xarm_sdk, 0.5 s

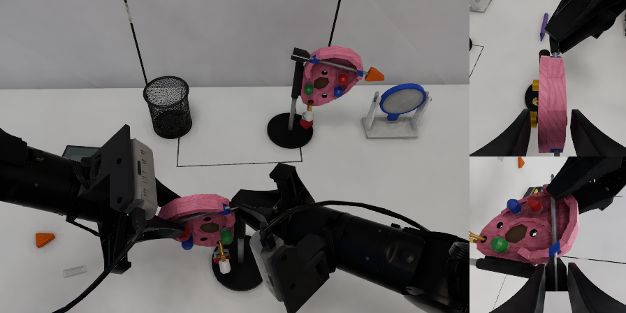R 253 -9 206, 53 78 -33, 23 24 94, 19. L 249 82 198, 12 -73 -68, -99 -17 0, 36. Camera 2 0 623, 62 0 -78, -1 -100 -1
right.set_servo_cartesian([252.5, -9.3, 205.8, 109.3, -2.6, 144.6])
right.set_gripper_position(164)
left.set_servo_cartesian([248.6, 82.5, 197.8, 179.7, -47.5, -79.9])
left.set_gripper_position(310)

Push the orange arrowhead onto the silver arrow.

right.set_servo_cartesian([252.5, -9.4, 205.8, 109.3, -2.6, 144.6])
right.set_gripper_position(0)
left.set_servo_cartesian([252.3, 129.7, 213.2, 179.8, -41.6, -78.9])
